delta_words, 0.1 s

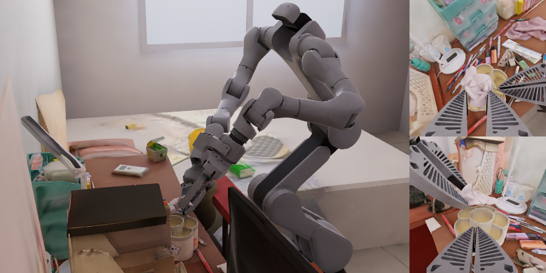R -62 736 1333, -30 43 -85, -94 0 33, 2. L -54 675 1274, -60 79 -13, 26 34 90, 42. Camera 835, 0 34 94, 100 0 0

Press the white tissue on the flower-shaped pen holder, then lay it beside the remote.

R right 1 down 2 near 1 tipaway 0 open 1 L tipaway 0 close 3
